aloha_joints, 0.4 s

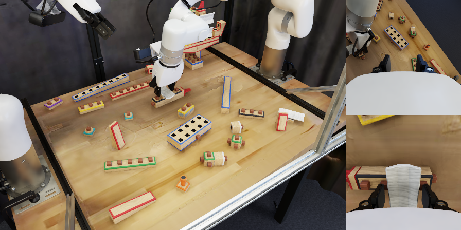R joints 2 23 -5 68 -19 46 98, 92 -8 62, 26 -1 -96, -1 100 -1, 56. L joints 52 -36 -7 48 -49 92 -101, 53 202 366, -55 -44 -71, -79 55 27, 48. Camera -679 499 700, 63 -45 -64, -58 -82 0
[0.908, -0.625, -0.115, 0.834, -0.848, 1.599, -1.767, 0.54, 0.043, 0.394, -0.092, 1.193, -0.330, 0.811, 1.712, 0.63]

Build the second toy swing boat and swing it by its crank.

[0.908, -0.625, -0.115, 0.834, -0.848, 1.599, -1.767, 0.55, 0.048, 0.356, -0.083, 1.198, -0.325, 0.856, 1.708, 0.66]
